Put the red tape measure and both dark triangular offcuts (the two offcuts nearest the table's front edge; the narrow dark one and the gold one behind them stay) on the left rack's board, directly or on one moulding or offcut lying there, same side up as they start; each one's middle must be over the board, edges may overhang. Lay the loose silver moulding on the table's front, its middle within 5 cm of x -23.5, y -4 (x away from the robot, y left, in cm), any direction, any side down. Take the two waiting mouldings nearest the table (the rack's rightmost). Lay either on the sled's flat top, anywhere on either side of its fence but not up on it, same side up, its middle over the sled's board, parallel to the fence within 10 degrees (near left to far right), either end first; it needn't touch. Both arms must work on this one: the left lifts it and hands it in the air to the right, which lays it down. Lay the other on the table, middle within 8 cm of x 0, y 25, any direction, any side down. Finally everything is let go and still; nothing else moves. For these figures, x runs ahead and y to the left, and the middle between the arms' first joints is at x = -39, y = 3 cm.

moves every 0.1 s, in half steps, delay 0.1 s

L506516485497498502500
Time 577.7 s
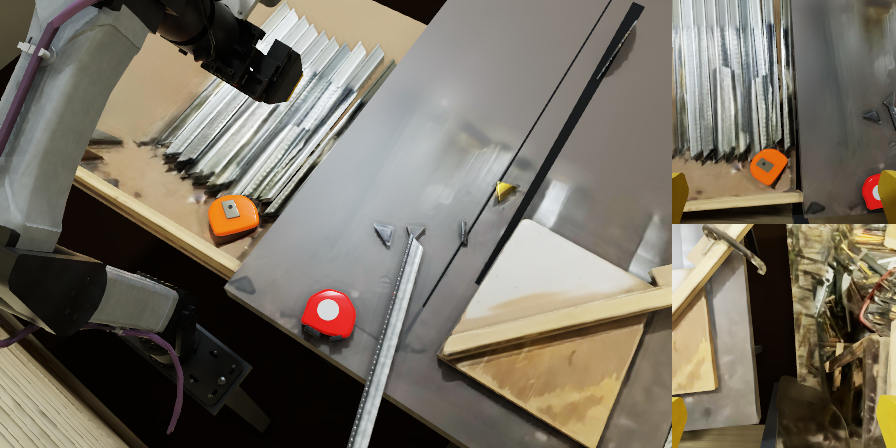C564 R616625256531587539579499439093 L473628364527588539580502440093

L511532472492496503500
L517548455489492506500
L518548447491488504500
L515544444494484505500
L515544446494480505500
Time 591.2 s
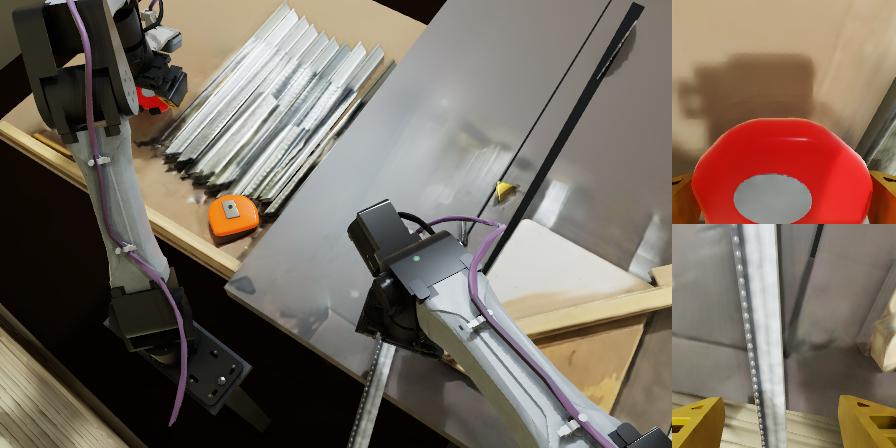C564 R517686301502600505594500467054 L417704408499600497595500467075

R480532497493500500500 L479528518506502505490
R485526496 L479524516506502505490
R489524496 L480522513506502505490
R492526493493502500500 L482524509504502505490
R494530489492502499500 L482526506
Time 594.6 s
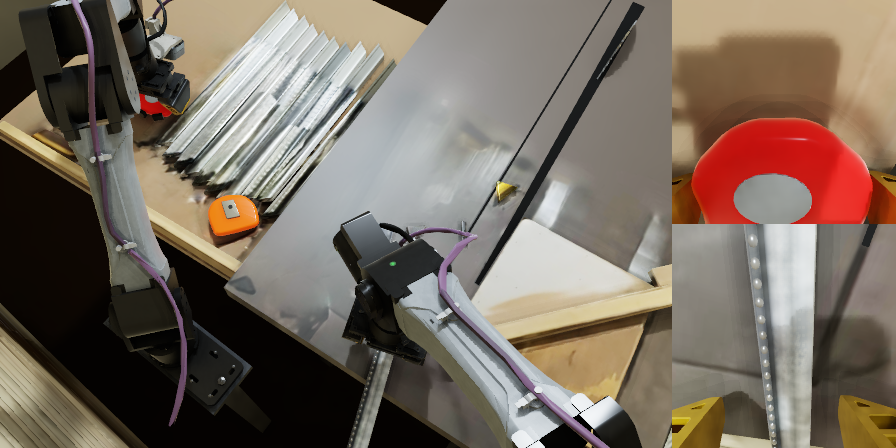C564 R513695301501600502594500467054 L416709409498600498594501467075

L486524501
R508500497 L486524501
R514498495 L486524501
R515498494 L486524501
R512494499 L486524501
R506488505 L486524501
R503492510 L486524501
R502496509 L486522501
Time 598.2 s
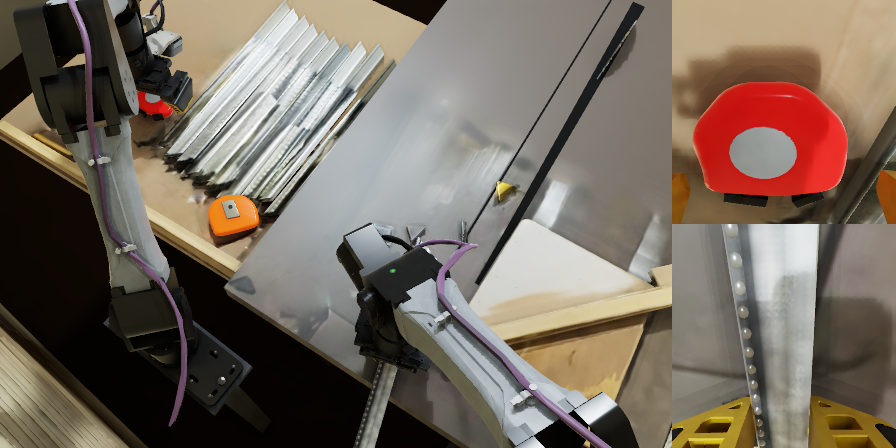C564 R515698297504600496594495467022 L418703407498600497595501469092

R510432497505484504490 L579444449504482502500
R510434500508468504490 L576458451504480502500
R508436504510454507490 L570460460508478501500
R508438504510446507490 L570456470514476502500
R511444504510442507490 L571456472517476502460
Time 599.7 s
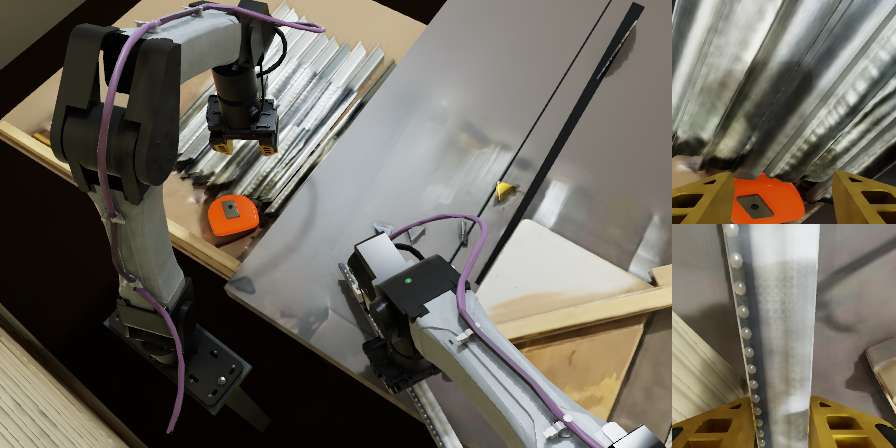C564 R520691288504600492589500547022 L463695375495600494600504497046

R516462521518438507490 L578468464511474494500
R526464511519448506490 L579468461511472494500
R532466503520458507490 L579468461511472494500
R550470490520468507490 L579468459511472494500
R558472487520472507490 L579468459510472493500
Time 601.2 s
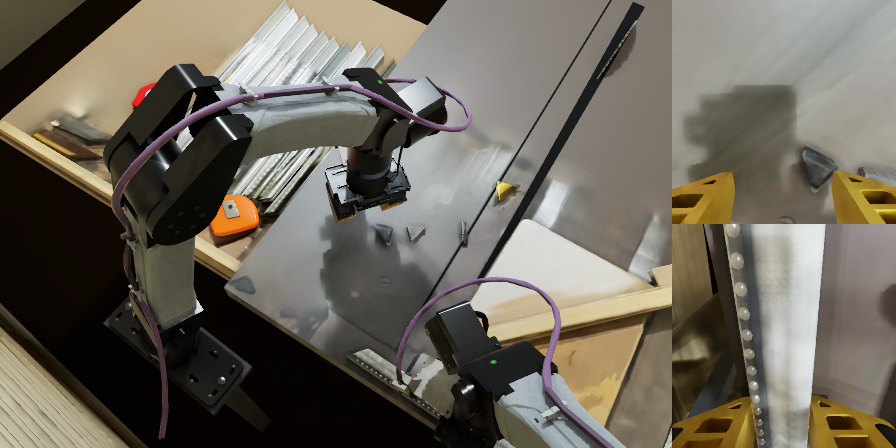C564 R539700272502600495556503583022 L508691346498600499596502529046

R506500525514496502490 L537498480499482498500
R506500525514496502490 L536502478499484498500
R506500525514496502490 L537498483502488496500
R505500524513496500490 L534498495502490493500
R505500524513496500490 L530500503504492492500
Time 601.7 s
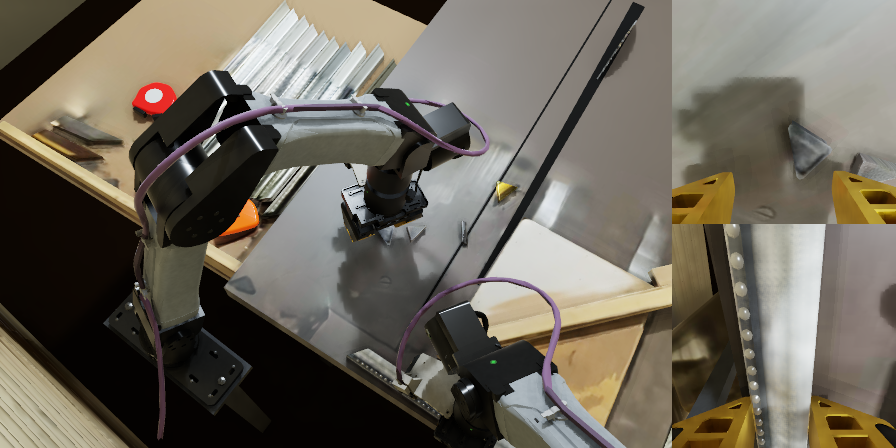C564 R539700272502600495556503583022 L513694341495600497593506536046

R505500524514496502490 L526502505504494492500
R506500525514496502490 L525504504504498492500
R505500526514496502490 L521506502502498493500
R505500524513496500490 L517510500
R505500524513496500490 L512512496
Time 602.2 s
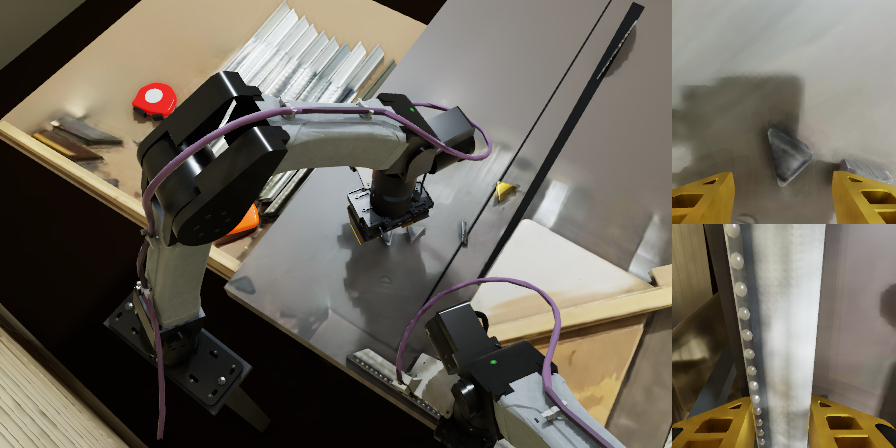C564 R539700272502600495556503583022 L515696342497600499592503539046

R506500525514496502490 L509508496
R505500526514496502490 L506504495
R505500526514496502490 L506500495
R505500524513496500490 L506498495
R505500524513496500490 L506498495
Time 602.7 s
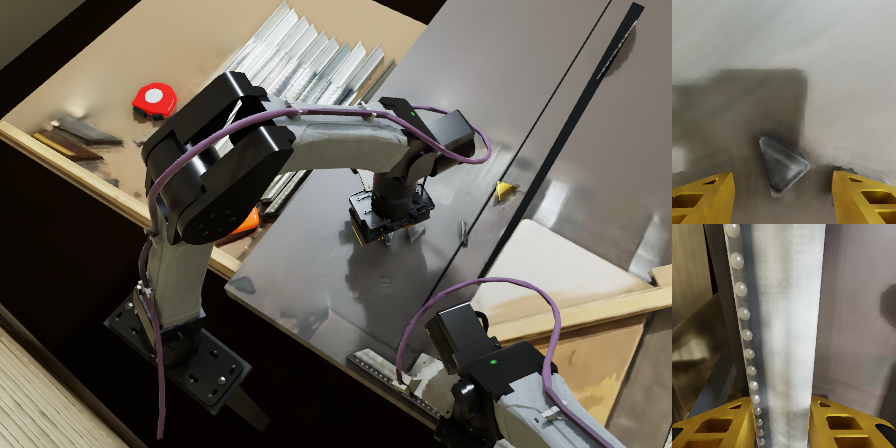C564 R539700272502600495556503583022 L516698342498600499592502539046

R505500526514496502490 L506496495
R505500526514496502490 L506496495
R506500525514496502490 L506496495
R506500525514496502490 L506496495
R505500524513496500490 L506496495
R505500524513496500490 L506496495
R506500525514496502490 L505496496
R506500525514496502490 L504496499
R505500526514496502490 L503496500
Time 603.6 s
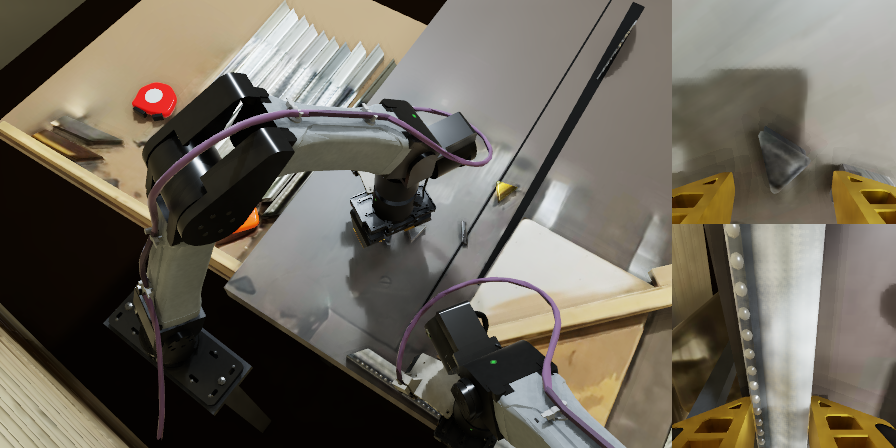C564 R539700272502600495556503583022 L516698341498600499592502539046

R505500524513496500490 L501496502
R505500524513496500490 L501496502
R506500525514496502490 L501496502
R505500526514496502490 L501496502
R505500526514496502490 L501496502
R505500524513496500490
R505500524513496500490 L501496502
R505500526514496502490
R505500526514496502490
R505500526514496502490
R506500525514496502490
R506500525513496500490 L498498507
R505500524513496500490 L494498509
R505500526514496502490 L494504509
R505500526514496502490 L498510504
R505500526514496502490 L498512504
R505500524514496502490 L495518504
R506500525514496502490 L494522502
R505500524513496500490 L494526502
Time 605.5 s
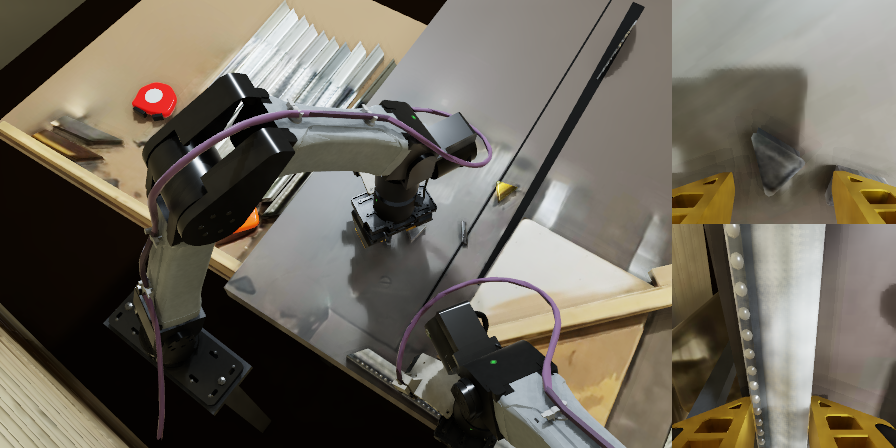C564 R539700272502600495556503583022 L517699341500600499592501539045

R505500524513496500490 L494528502
R505500524513496500490 L494532502
R505500526514496502490 L493532500
R505500526514496502490 L490534500
R505500526514496502490 L491534502
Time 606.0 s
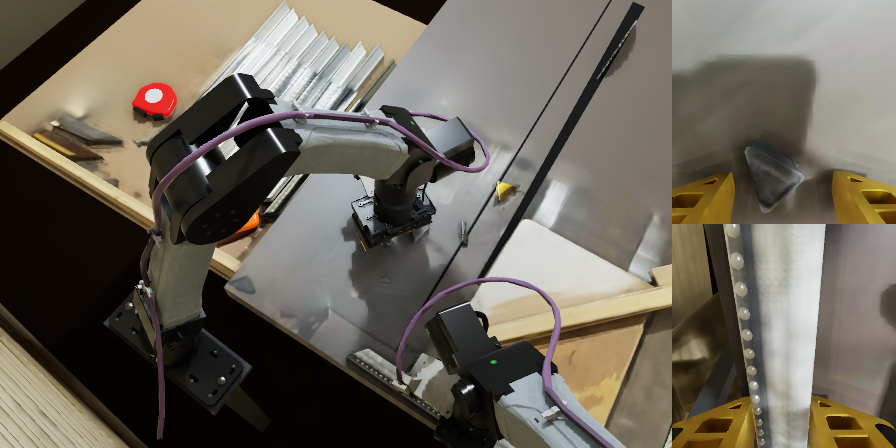C564 R539700272502600495556503583022 L517701342500600500592500539045

R505500524513496500490 L500500500500500500500
R505500524513496500490
R505500526514496502490 L500498500
R505500526514496502490
R506500525514496502490 L500500503500500500460
R505500526514496502490 L500500503500500500460
R505500524513496500490 L498500504500500500476
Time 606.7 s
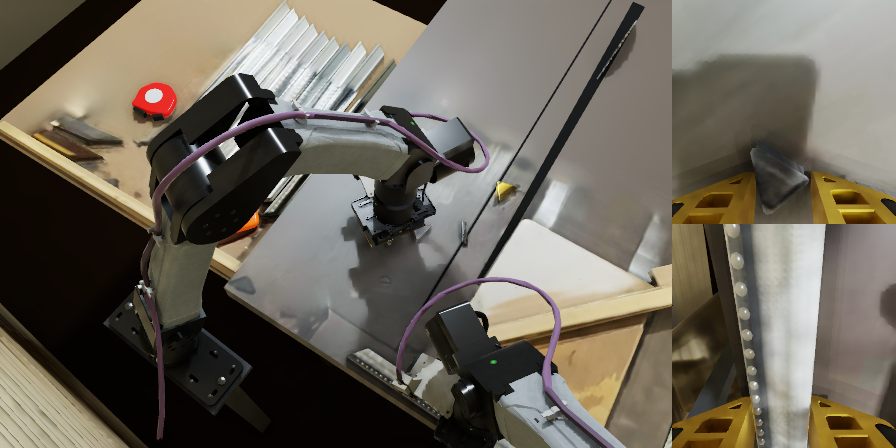C564 R539700272502600495556503583022 L517701342500600500592500539023

R505500524513496500490 L498500504500500500478
R505500526514496502490 L500500503500500500478
R505500526514496502490 L500500503500500500478
R506500525514496502517
R505500524513496500517 L498500504
R505500524513496500515
R506500525513498500500
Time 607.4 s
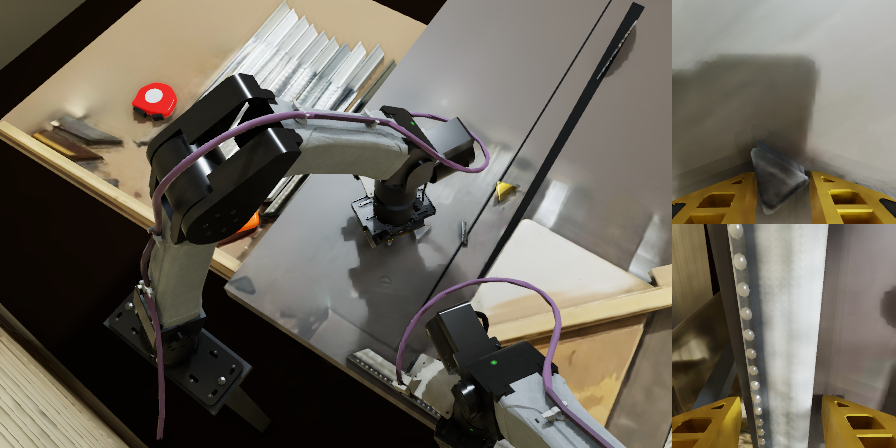C564 R539700272501600495556503583037 L517701342500600500592500539022

R506500525513498500500
R506500525513498500500
R506478525513498500500
R506456525513498500500
R515434526513498500500 L498476501
R516412525513498500500 L498454501
R522408523513512500500 L479436506500506500490
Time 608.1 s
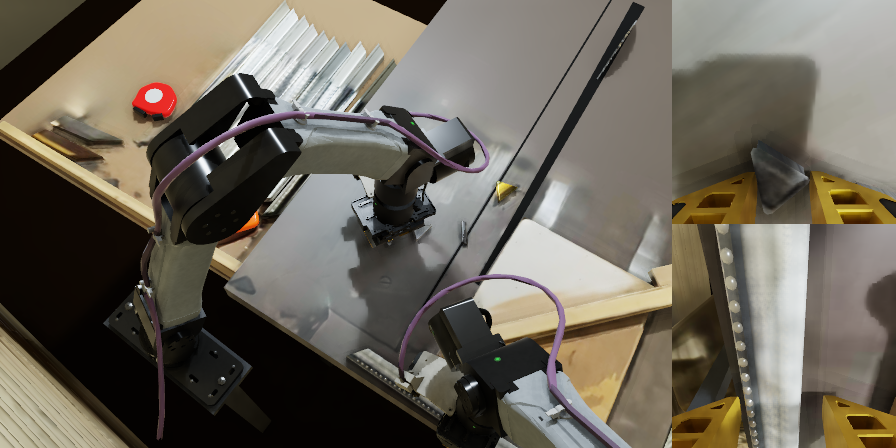C564 R540698273502600496556502583037 L517701341500600500592500539022

R526418515510528500500 L461422511502512499490
R533434508507540500500 L434432519502518499490
R538442507504550499500 L417454519500524500490
R540442510507554500500 L400484512498528504490
R541438515508556501500 L395500506496532508490
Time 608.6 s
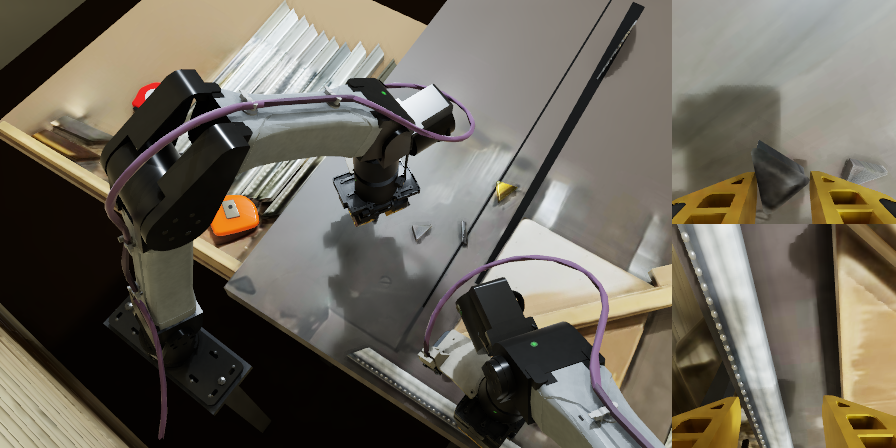C564 R545689276502600497570501572037 L509691346503600502594497534022

R542440513510556500500 L402498509496534505490
R542440513510556500500 L410492513498536501490
R541442512511556502528 L411492511500536500490
R541442512511556502528 L411494511500536500490
R541442512511556502515 L411496511500536500490
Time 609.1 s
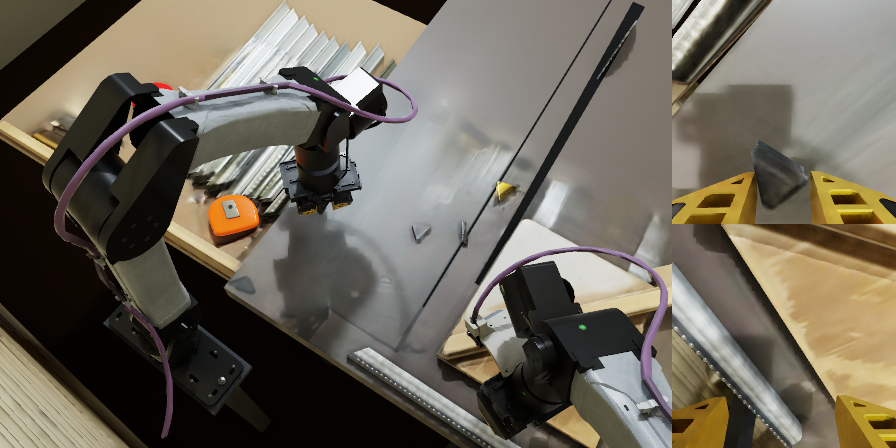C564 R554684278502600497589499545058 L490692349500600500598500519022

R540442513511556502500 L412496513500538500490
R540442513510556503500 L414496512500538500490
R541442512508556501500 L417496512500538500490
R541442512508556501500 L416496511500538500490
R540444510508556501500 L414498509500540500490
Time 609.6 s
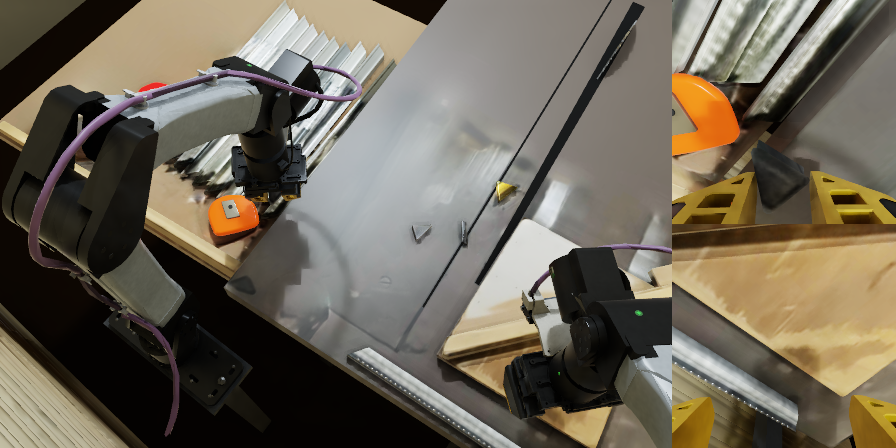C564 R562679280502600498599498513065 L472692354500600500600500503022

R539448509508556501500 L413498507499540498490
R539450506507558502500 L415498506499540498490
R540450507507558502500 L416498505497540500490
R539452509507558502500 L418498504497542500490
R536454508505556504500 L418498504497542500490
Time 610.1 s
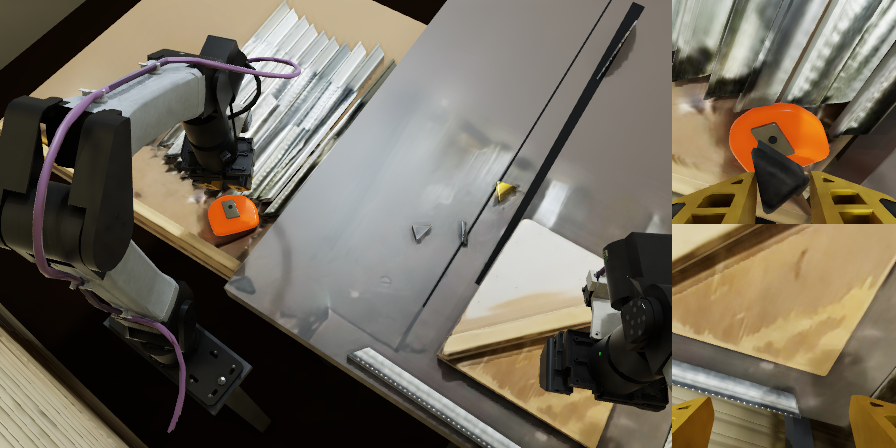C564 R571674283503600500598497479065 L454692359501600500599499487022

R535458507504556502500 L418498504497540500490
R536460505502556503500 L419502505497542500490
R536464505501556504500 L422506509497542500490
R524472505501540504500 L434528512497538500490
R511480502500526503500 L448544517497532500490
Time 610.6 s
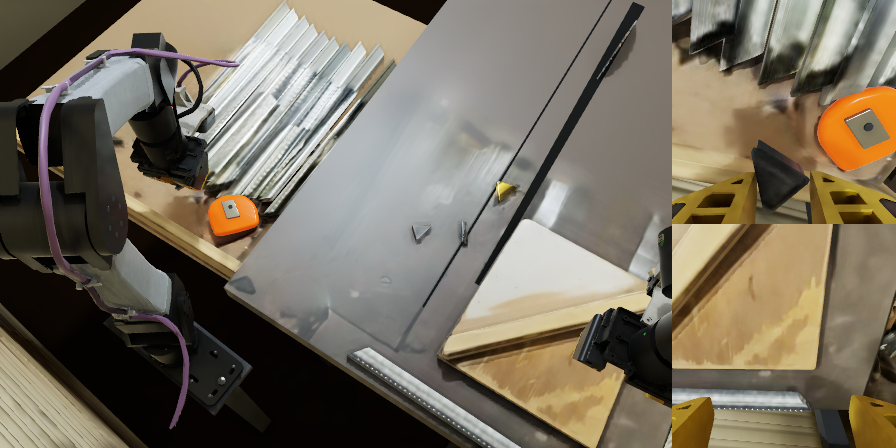C564 R580668285503600501586498448065 L437693360501600499595499470022

R499484498501512502500 L469536518502524499490
R497484500502508503500 L483542518504518499490
R497484502502506503500 L494544512506512501490
R497484502502504503500 L496554505503508500490
R498484501 L497548500
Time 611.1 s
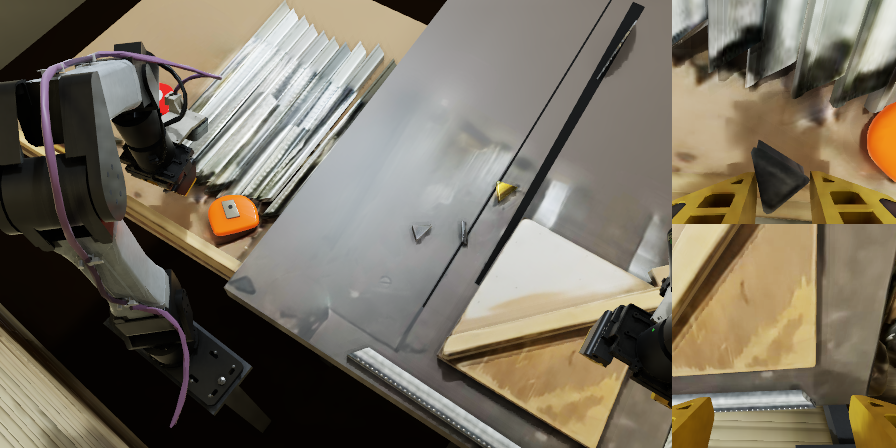C564 R580668285502600500582498443065 L432701362501600499591498460022

R500484503 L497540502
R500484503 L496532505
R500484503 L497530502
R500484503 L497530500
R500484503 L498528497
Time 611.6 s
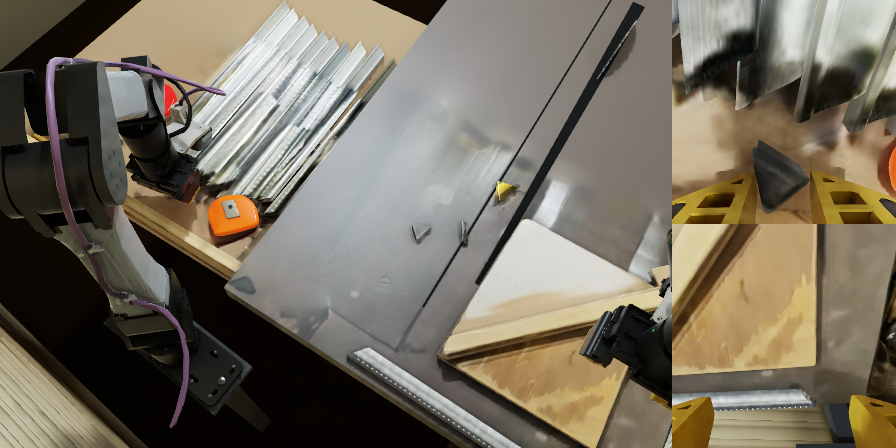C564 R580668284502600500582498443065 L432706363501600499591499458022

R500484503 L498528497
R500486503 L498528497
R500490503 L498522497
R500494500 L498516494
R500496500 L498510494
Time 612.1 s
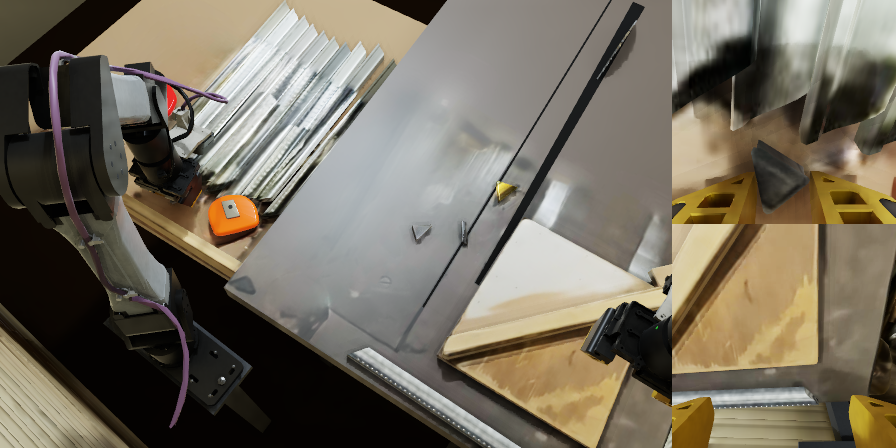C564 R580666285501600501581499442065 L432710363501600500591499458022

L498510494
L498510494
L498510494
L498510494
L498510494
L498510494497500500514
L498510494497500500513
L498510494497500500512
L492510493
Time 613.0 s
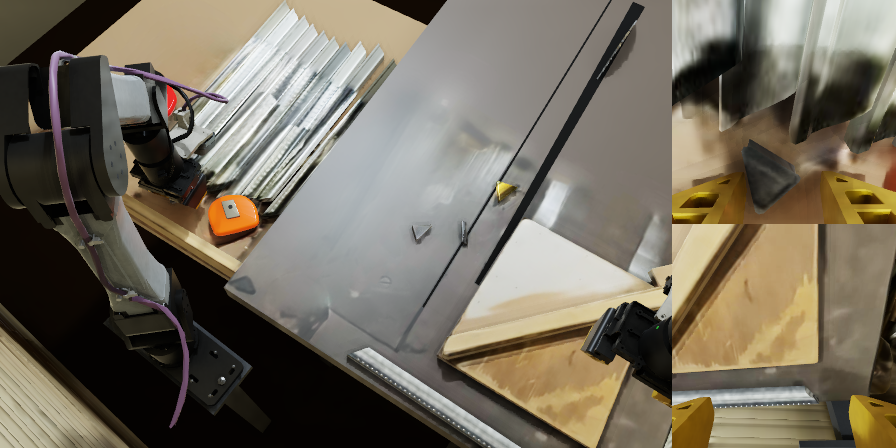C564 R580666285501600501581499442065 L433710363503600499591497458034

L492510493
L492510493
L494488495
L494466495
L499438496
L505412496
L524400499501502504500
L541406492501504504500
L568432477495506504500
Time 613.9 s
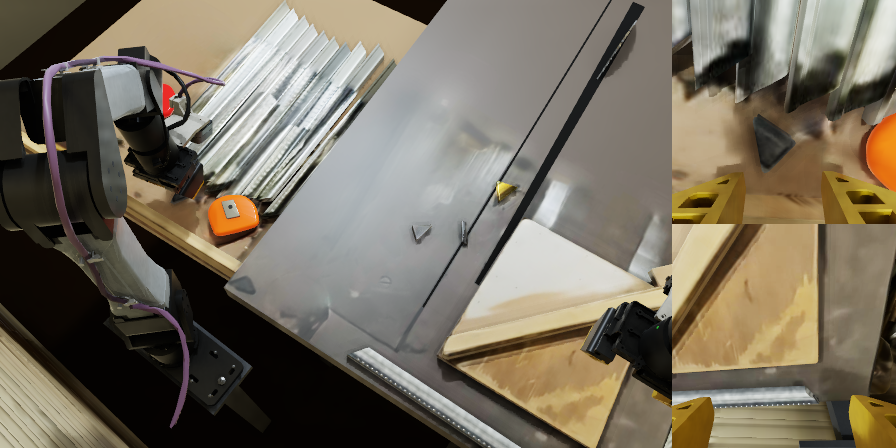C564 R580666285501600501581500442065 L434700363503600501590498457034

L577450470495506504500
L580462473495504504500
L578468477498500504500
L577472480501500504500
L578472481502498503500
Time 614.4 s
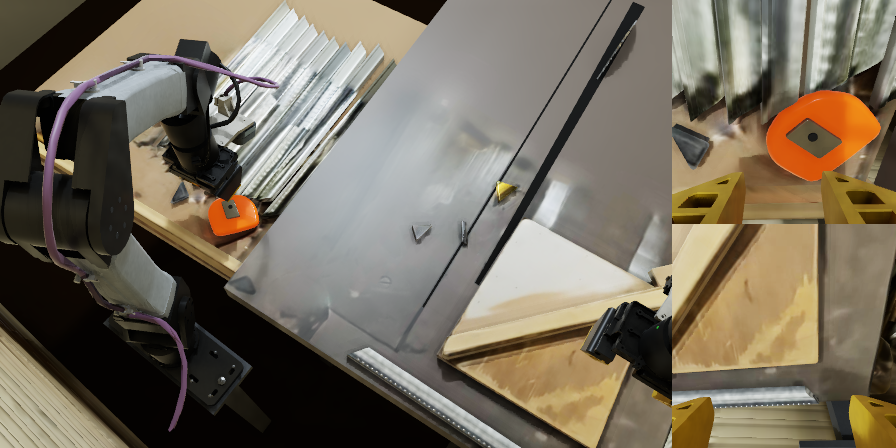C564 R580666285501600501581500442065 L451695359502600498585497448034

L580472483504498505516
L579470486505498504516
L580470490505498504508
L580470493505498504500
L580474490502498503500
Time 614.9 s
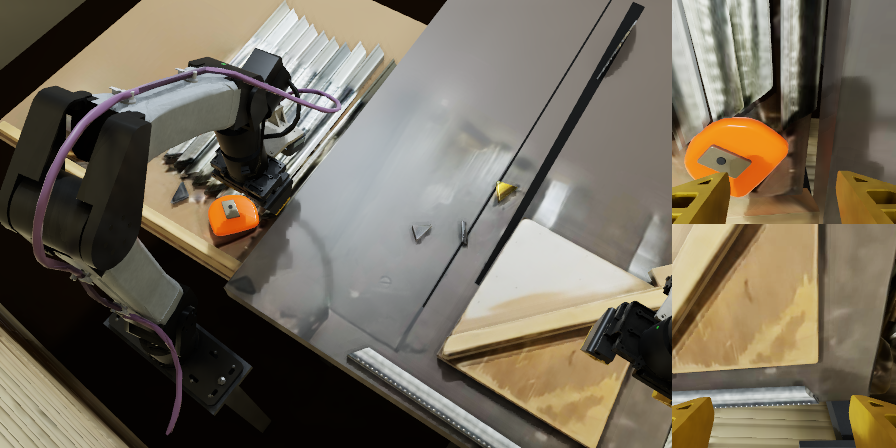C564 R580666285501600501581500442065 L468693355502600499581498442050

L580480487501498504500
L579484486499500506500
L581484485502500506500
L579484486502500506500
L579482486502500506500
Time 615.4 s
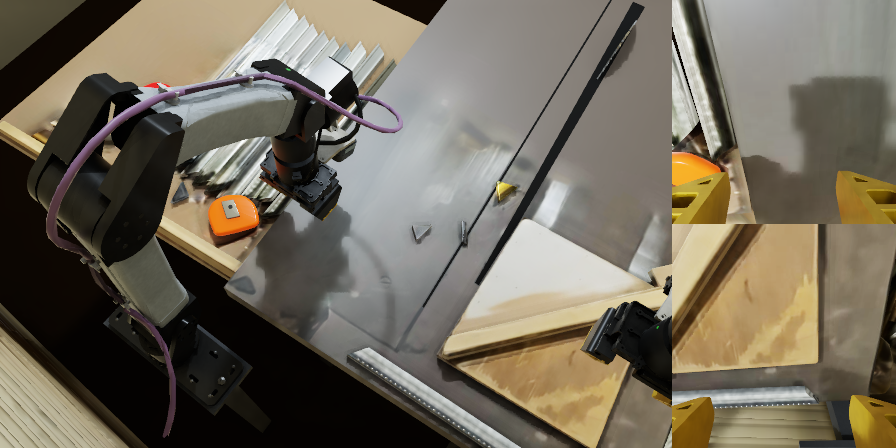C564 R580666285501600501581500442065 L486692352502600499578498437050

L578482487502500506500
L579482486502500506500
L579484486502500506500
L578484484502502506500
L578486484502502506500
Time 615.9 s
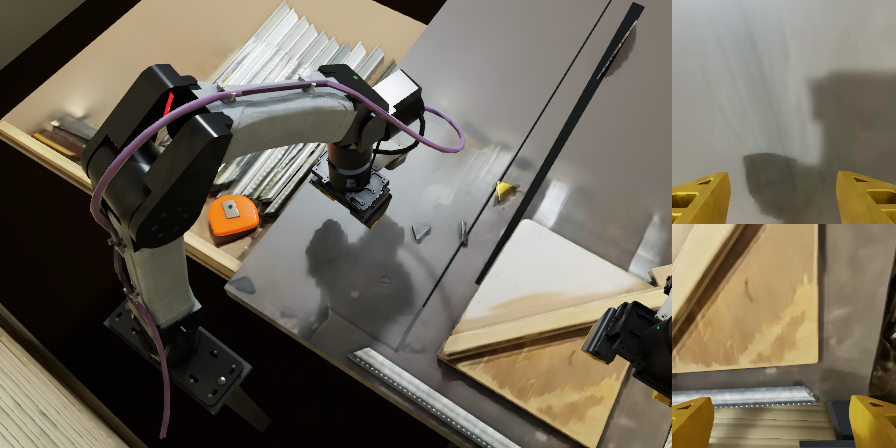C564 R580666285501600501581500442065 L504691349502600499574498432050

L577484483502502506500
L578486484503502508500
L574486482503504508500
L548488487503500508500
L534500489502500509500
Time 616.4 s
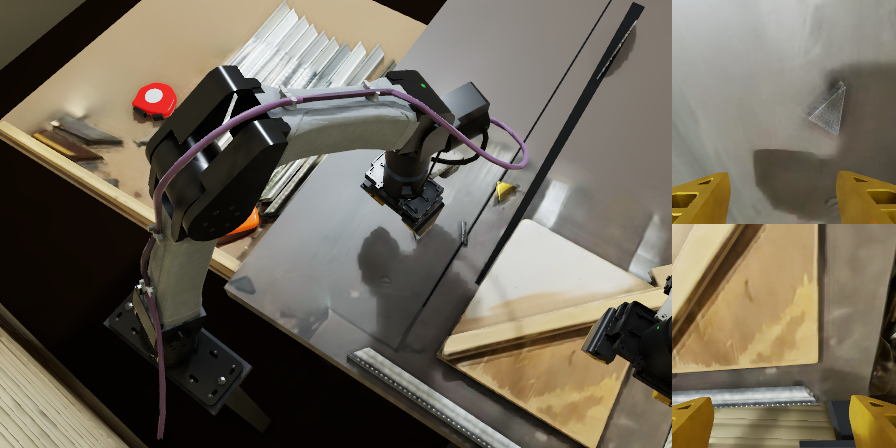C564 R580666285501600501581500442065 L521690346502600500570498428050

L527508492502500509500
L532514493503500508500
L526510491502500506500
L518510494
L513508500
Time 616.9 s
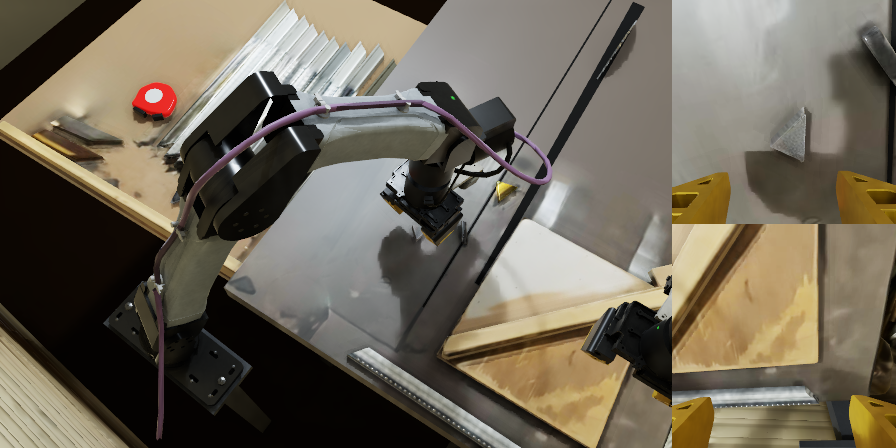C564 R580666285501600501581500442065 L526694344500600499568499427050

L511510502
L512512503
L514514502506498501500
L511518502
L510520500
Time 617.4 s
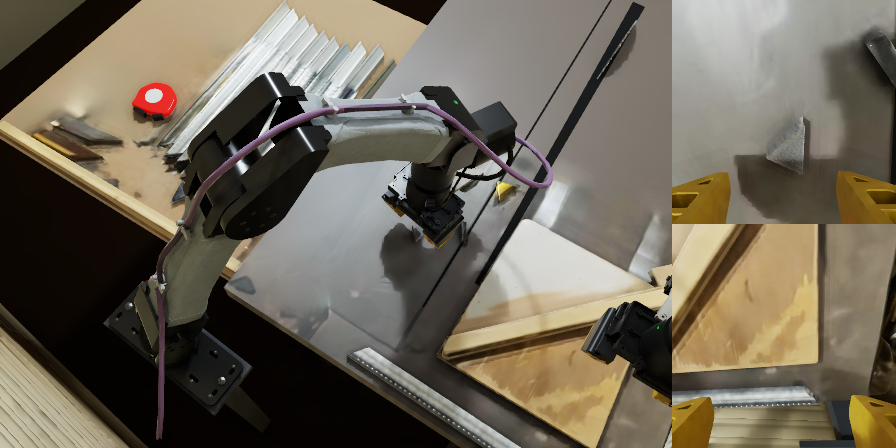C564 R580666285501600501581500442065 L527696344499600499568500427050

L507516500
L503512498
L500510497
L499508496
L498508497
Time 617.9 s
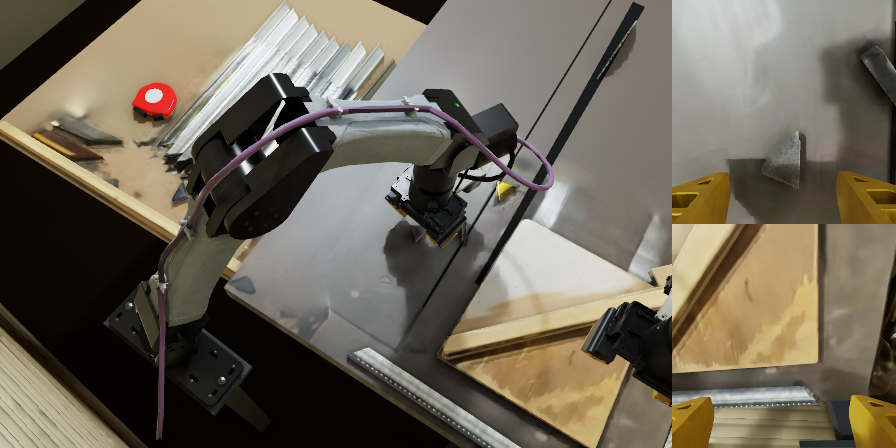C564 R580666285501600501581500442065 L528697344500600499568499427050

L498508497
L498508497
L498508497
L498508497
L498508497
L498508497
L499506498
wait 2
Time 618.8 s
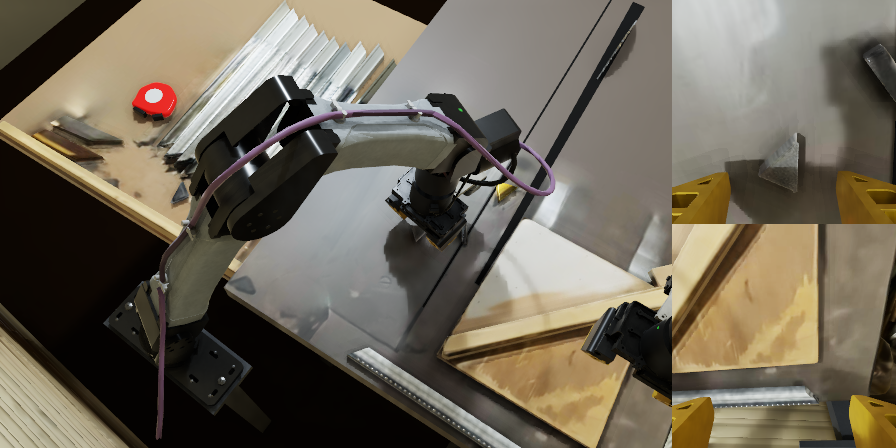C564 R580666285501600501581500442065 L528698344499600500569501427050

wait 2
L495500496
L491500494
L487500492
L488494494
L496488498
L503482500502500493500
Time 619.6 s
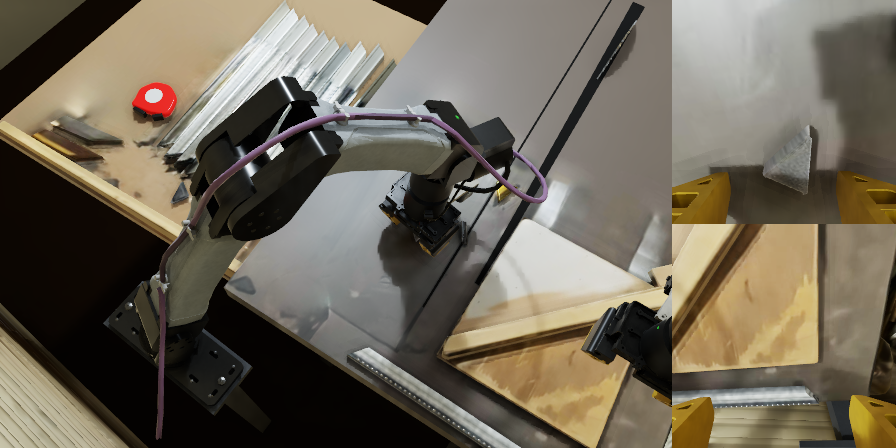C564 R580666285501600501581500442065 L525701343495600499569503428050

L508482504504500492500
L510488503504500492500
L508490504504500492500
L508496504504500492500
L500500500500500500500
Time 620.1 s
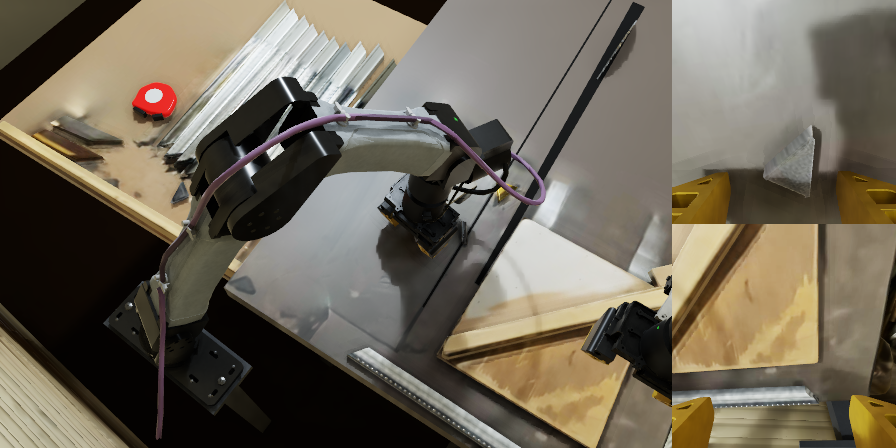C564 R580666285501600501581500442065 L525701342495600499569503428050

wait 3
L508502504
L515506506
L514506505500500500460
L511506504502500499460
L506506505502500499469
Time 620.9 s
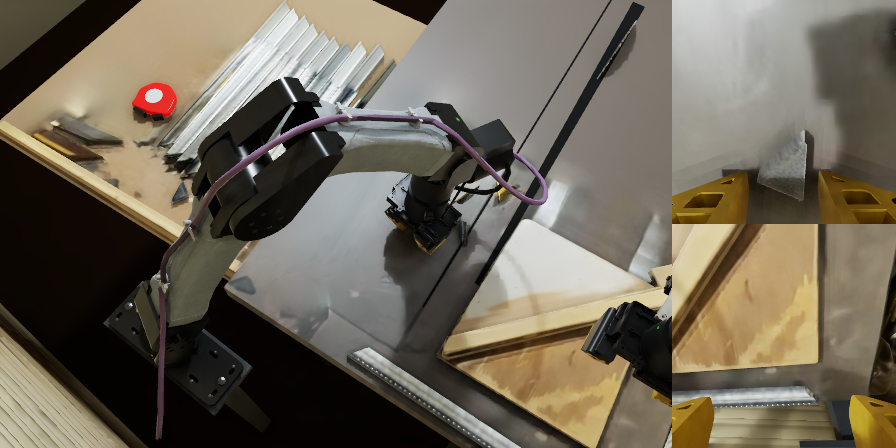C564 R580666285501600501581500442065 L526701342496600499569502427026

L502506506500500500480
L502506506500498500480
L502506506500500500480
L499482506
L495460504
L476440508
L458422511
L437422519
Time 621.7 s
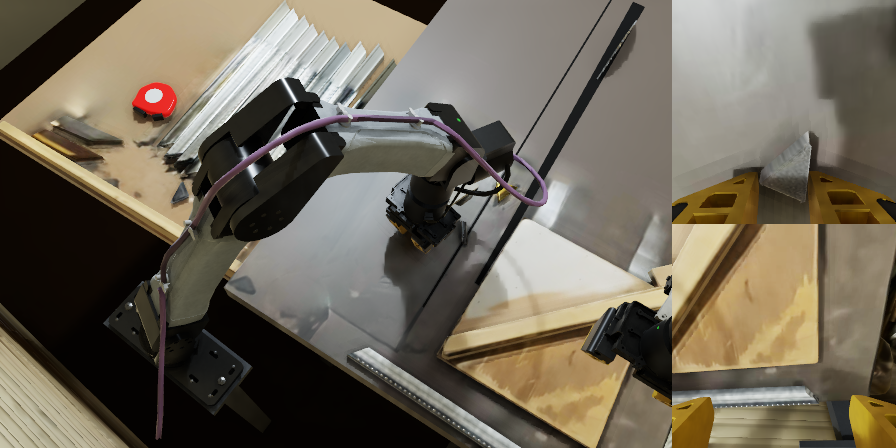C564 R580666285501600501581500442065 L525701342494600498569503427021

L419430525504500495490
L400452527
L402468526
L409474525
L416474528504506495490
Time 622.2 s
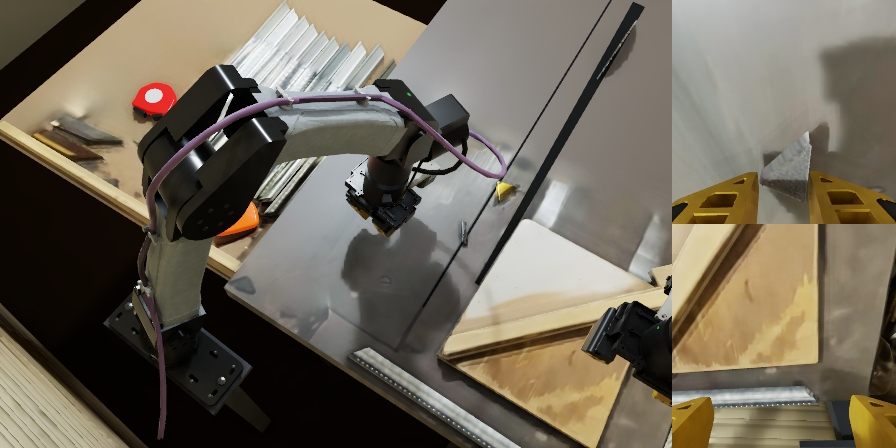C564 R580666285501600501581500442065 L509694345493600497571503429021

L421472531506506491490
L422474533506506491490
L422474533507506490490
L421476531507508492490
L421478531507508492490
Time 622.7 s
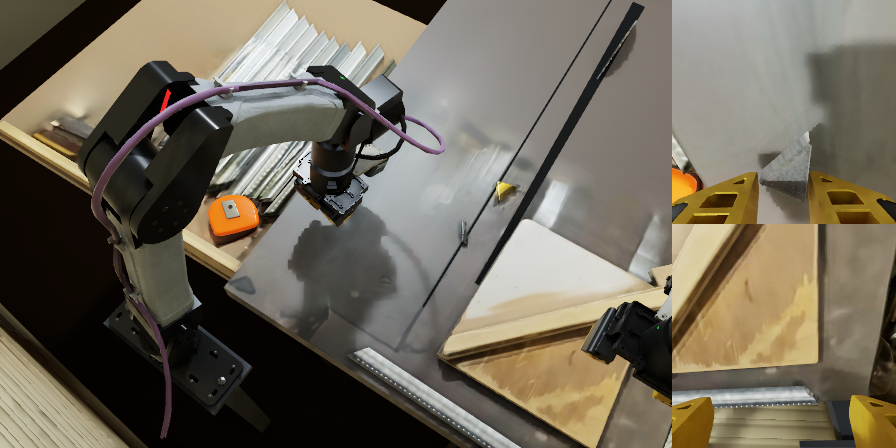C564 R580666285501600501581500442065 L491694349493600496572503431021

L421478531507508492490
L418480531507508492490
L418480531507510492490
L420482530508510494490
L419482528508510494490
